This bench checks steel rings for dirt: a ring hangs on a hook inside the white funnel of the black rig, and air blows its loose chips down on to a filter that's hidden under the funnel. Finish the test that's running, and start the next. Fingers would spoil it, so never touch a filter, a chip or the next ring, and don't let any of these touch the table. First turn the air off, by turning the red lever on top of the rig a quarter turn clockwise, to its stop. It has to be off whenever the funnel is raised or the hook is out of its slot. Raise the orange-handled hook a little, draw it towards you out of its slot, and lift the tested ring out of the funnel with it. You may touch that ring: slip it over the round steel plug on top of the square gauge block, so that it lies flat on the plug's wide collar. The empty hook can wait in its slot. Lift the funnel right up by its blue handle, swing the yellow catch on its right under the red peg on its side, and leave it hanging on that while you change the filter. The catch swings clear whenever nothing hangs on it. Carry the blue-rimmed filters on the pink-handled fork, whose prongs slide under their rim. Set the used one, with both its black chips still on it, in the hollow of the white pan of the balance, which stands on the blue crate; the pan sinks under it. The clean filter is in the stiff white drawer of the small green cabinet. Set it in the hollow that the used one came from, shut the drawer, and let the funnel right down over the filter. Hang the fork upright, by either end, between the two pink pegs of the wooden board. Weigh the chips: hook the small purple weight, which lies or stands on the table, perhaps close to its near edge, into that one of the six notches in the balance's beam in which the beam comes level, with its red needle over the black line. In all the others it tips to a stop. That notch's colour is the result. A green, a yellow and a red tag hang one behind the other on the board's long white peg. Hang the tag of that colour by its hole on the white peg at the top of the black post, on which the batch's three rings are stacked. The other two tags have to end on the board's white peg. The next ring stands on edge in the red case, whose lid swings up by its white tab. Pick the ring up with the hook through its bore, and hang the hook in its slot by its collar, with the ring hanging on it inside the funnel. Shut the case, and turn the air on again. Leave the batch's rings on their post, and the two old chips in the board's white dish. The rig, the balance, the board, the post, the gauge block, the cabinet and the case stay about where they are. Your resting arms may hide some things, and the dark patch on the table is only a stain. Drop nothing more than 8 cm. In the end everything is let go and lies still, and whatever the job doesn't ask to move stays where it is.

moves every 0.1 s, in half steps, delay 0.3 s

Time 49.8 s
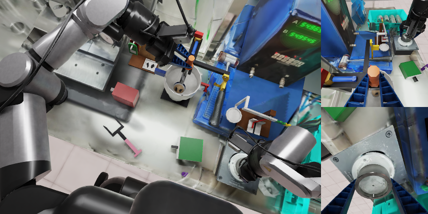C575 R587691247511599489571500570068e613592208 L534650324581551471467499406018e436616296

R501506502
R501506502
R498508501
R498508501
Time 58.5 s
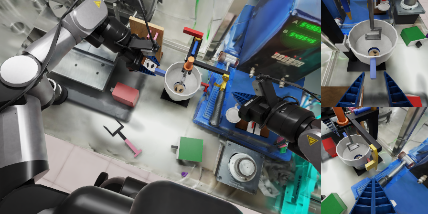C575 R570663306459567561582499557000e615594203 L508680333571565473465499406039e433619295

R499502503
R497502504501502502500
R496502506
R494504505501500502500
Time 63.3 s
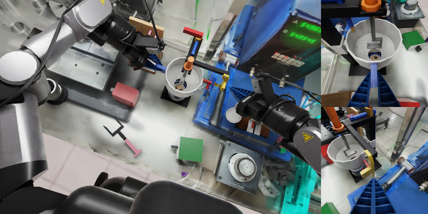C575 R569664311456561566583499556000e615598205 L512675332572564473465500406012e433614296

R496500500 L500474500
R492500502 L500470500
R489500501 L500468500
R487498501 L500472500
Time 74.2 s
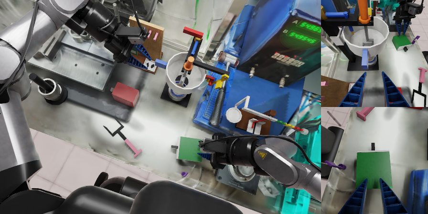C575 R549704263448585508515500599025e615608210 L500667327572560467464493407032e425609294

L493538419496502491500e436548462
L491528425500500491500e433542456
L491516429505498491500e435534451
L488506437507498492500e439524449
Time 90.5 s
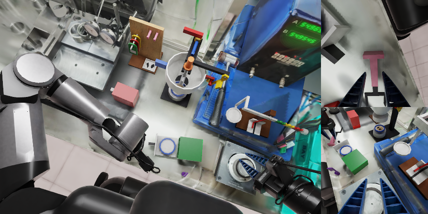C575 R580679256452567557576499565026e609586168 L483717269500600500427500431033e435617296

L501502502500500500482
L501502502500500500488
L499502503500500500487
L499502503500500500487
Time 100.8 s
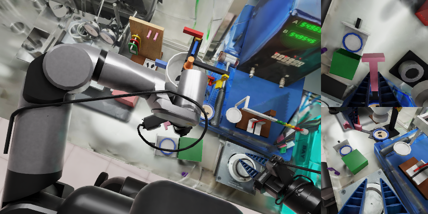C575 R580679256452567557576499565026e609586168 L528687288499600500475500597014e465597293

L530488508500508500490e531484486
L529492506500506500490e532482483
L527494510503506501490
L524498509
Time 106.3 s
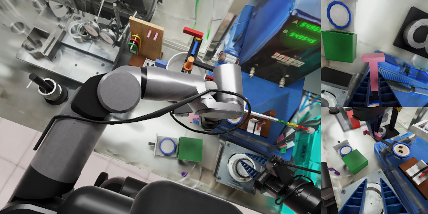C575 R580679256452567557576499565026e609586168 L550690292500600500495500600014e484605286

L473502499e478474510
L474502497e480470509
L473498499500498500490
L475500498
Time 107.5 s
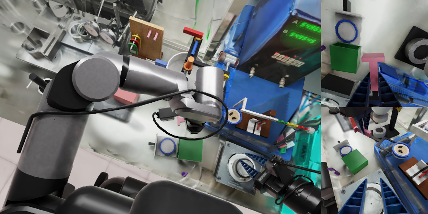C575 R580679256452567557576499565026e609586168 L538690290501600499490501600014e474598290

L488498475497486499490
L487500477497486499490
L487500477499486498490
L488498475500486500490
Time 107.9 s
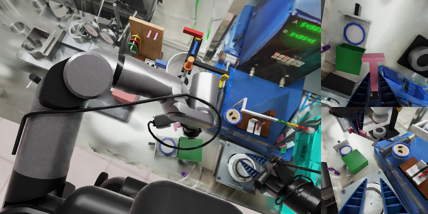C575 R580679256452567557576499565026e609586168 L535690285502600498481502598014e472595291

L488498475498486501490
L488500475497486499490
L488500475497484499490
L488500475499484498490
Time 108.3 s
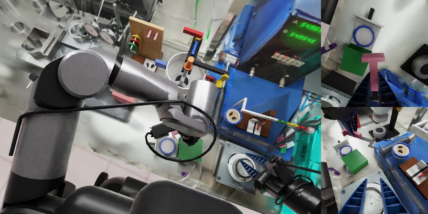C575 R580679256452567557576499565026e609586168 L533690280502600497470504595014e470594291

L489500476499484498490
L486500475497484499490e491502504
L488502475497482499490e493504503
L489502472498480501490
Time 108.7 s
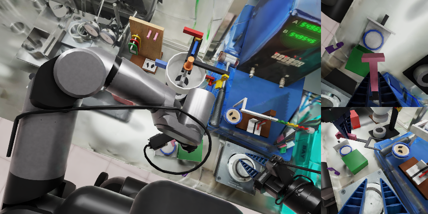C575 R580679256452567557576499565026e609586168 L530690273504600495457506590014e469592291

L489504472498478501490
L492504473498478501490
L489506472498476501490
L490506474498474501490e503506501
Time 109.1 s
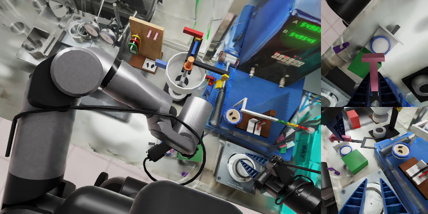C575 R580679256452567557576499565026e609586168 L529690269505600495445507583014e469592291

L491506485501488502490e501510502
L493506481498486501490
L493508475496474502490
L493506481498484501490
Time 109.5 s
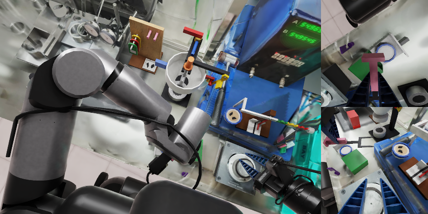C575 R580679256452567557576499565026e609586168 L527691264505600495431507572014e470592290

L492506484499482503490
L493508479499470503490
L494506483499482503490
L493508486499482503490e507514501
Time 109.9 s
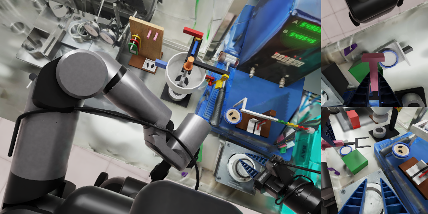C575 R580679256452567557576499565026e609586168 L526692260505600494421508561014e471592290

L492512482500468504490e511516499
L491514471498464505490
L492514473498464505490
L491514476498464505490
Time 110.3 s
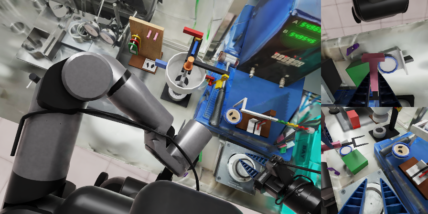C575 R580679256452567557576499565026e609586168 L525694257505600495411507544014e473593290

L492514477498466505490
L492512477497466504490
L492514477497464504490
L493514475497472504490
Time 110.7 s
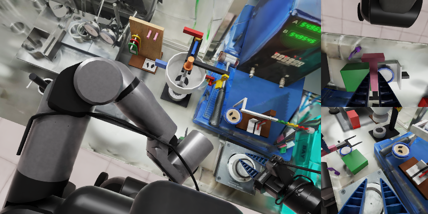C575 R580679256452567557576499565026e609586168 L523697251502600494401503514014e477595288

L496512473497482504490
L495510471495484503490e509522500
L496510473495482503490e505524502
L498506481496490502490
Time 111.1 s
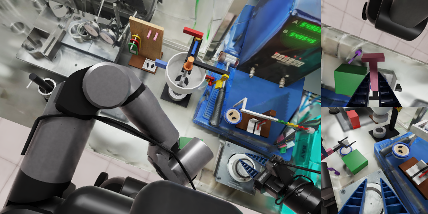C575 R580679256452567557576499565026e609586168 L522699246502600493400501492014e480597287

L501504484496498500490
L502504481
L503504479496500500490
L503504479495502498490
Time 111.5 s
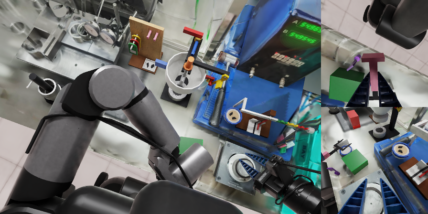C575 R580679256452567557576499565026e609586168 L522701242502599490401500485014e481600287

L503504483496500500490
L501502484496500500490
L501502484
L500502487496500500490
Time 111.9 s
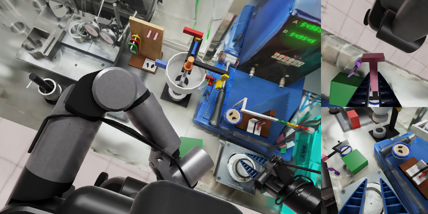C575 R580679256452567557576499565026e609586168 L523702238502599487401500485014e482602287

L500502487
L501502488
L501502488497498499490
L502500490
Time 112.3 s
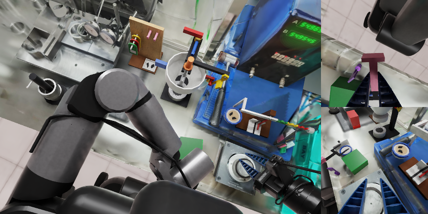C575 R580679256452567557576499565026e609586168 L523702236502599485401500485014e483603286

L500500491497500499490
L499502489
L499502489496502502490
L499502489
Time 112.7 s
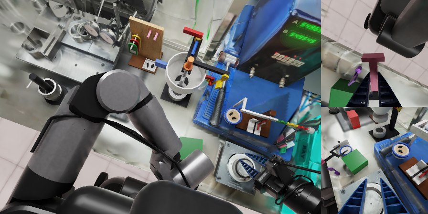C575 R580679256452567557576499565026e609586168 L524702234503599484401500484014e484603286

L500502491497498499490
L500502491e497512504
L498502490
L499500489497500499490
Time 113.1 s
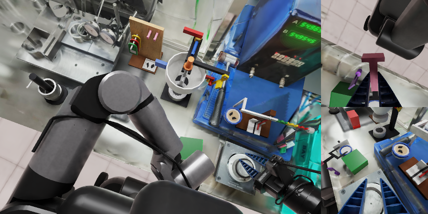C575 R580679256452567557576499565026e609586168 L524703232503598482401500484014e484604286

L498500492
L500500496
hold
hold
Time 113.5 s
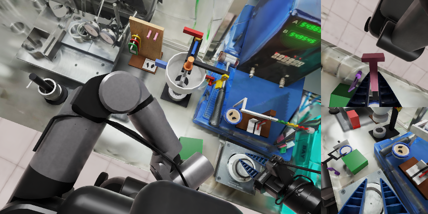C575 R580679256452567557576499565026e609586168 L524703231503598481401500484014e484606286

hold
Le490528507
Le482558513
Le478570510
Le478572506
Le484558503
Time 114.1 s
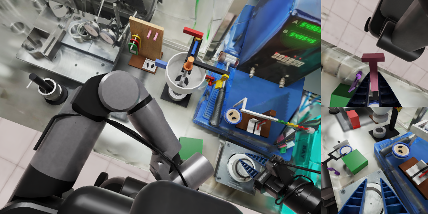C575 R580679256452567557576499565026e609586168 L524703231503598481401500485014e483610287

hold
L500500504
L500500504
hold
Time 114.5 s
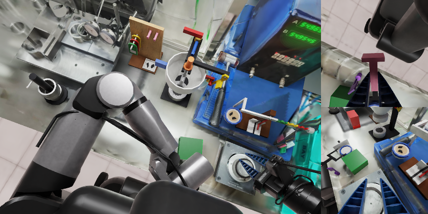C575 R580679256452567557576499565026e609586168 L524703230503598480401500485014e480618288

hold
hold
hold
hold
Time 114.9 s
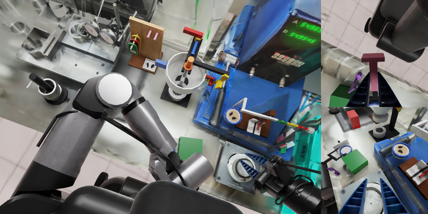C575 R580679256452567557576499565026e609586168 L524703230503598481401500484014e480620288

hold
hold
L501500497498500501490
L501502493
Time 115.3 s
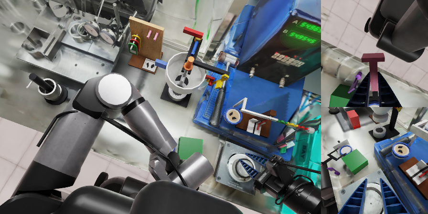C575 R580679256452567557576499565026e609586168 L524703230503598481401500484014e480621288

L502502490499500503490
L504502489e517478494
L503506496e512476497
L500514504
L499516503
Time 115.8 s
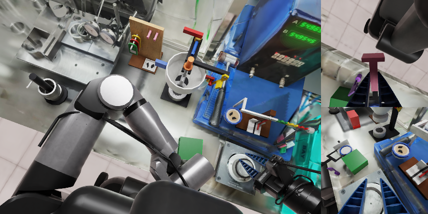C575 R580679256452567557576499565026e609586168 L525703228502598479401499485014e481621287

L500516500
L500516500
L500516500
L500512504
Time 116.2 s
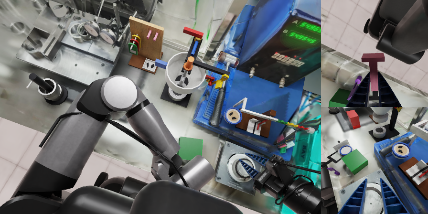C575 R580679256452567557576499565026e609586168 L525705228502598480401499485014e482619287

L498510510503500501490
L499510512505500502490e507488497
L497510512505500502490e509486496
L499508512507500501490
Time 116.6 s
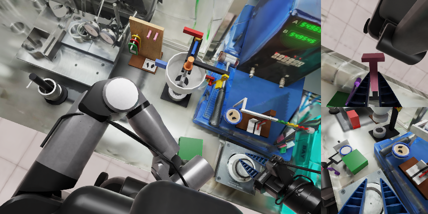C575 R580679256452567557576499565026e609586168 L525707228502598480401499485014e482620286

L499508512507498501490
L498508514507500501490
L498510519507500501490
L498510519507500501490
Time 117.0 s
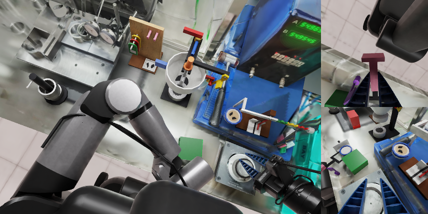C575 R580679256452567557576499565026e609586168 L525709230502599484401499485014e484619286

L497510517508500503490
L497510517508500503490
L498508519507500501490
L499508521507498501490
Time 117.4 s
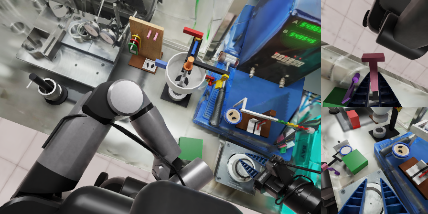C575 R580679256452567557576499565026e609586168 L524711233501599489401499485014e485618285

L499508521507498501490
Re500500500 L499506512e502502499
L499506512505500502490
L500508515505500502490
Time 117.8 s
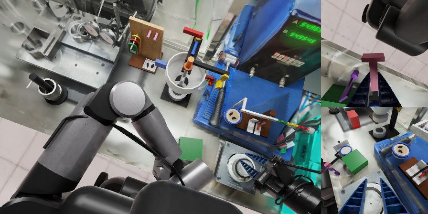C575 R580679256452567557576499565026e609586168 L524712236500600493401499485014e485618285

L501500513
L501490506
L501484506
L499482512
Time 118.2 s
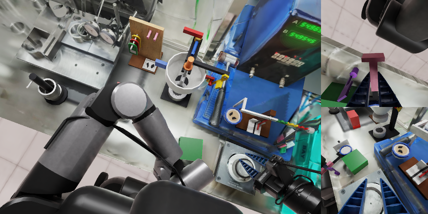C575 R580679256452567557576499565026e609586168 L524713238499600496401499485014e486618284

L499478516504500500490e499466503
L500476518e501460502
L500472518
L497470517
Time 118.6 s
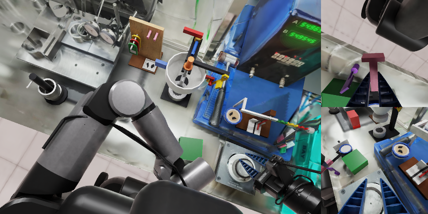C575 R580679256452567557576499565026e609586168 L524709239499600497401499485014e485615285

L498472519502502499490
L498476523502506499490
L498486519500506500490e493472503
L499496512500504500490e498476501
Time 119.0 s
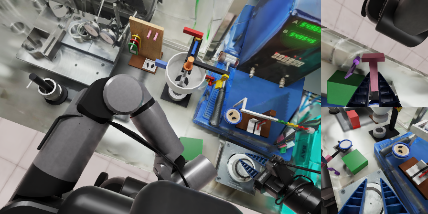C575 R580679256452567557576499565026e609586168 L523704242499600498401499486014e484609286

L497500512503504501490
L496500511500504500490
L496500511500504500490
L496502511
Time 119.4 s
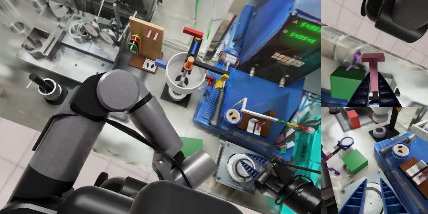C575 R580679256452567557576499565026e609586168 L523702245499600498400499490014e483606287

L495502509500504500490
L495502509
L498502505
hold
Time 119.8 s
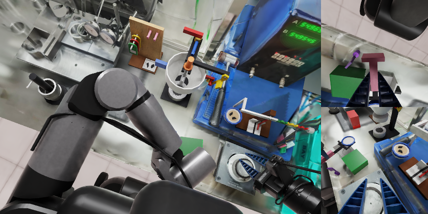C575 R580679256452567557576499565026e609586168 L523702246499600498400499493014e482605287

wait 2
L495502513500508500490
L492502526500514500490
L489502529501516502490
L490502527501516502490
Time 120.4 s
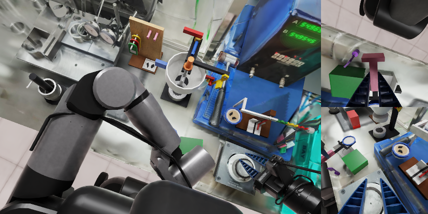C575 R580679256452567557576499565026e609586168 L522702247500600498400500496014e481605288

L491502528500514500490
L491500528500516500490
L489500529500516500490
L490502527500516500490
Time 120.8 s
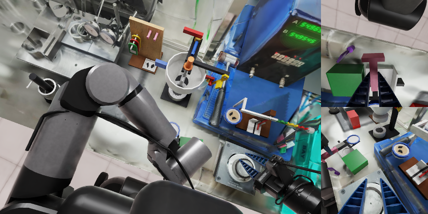C575 R580679256452567557576499565026e609586168 L520703253499600499400499509014e477604290

L489502527500516500490
L490502527500516500490
L489502527500514500490
L490502527500514500490
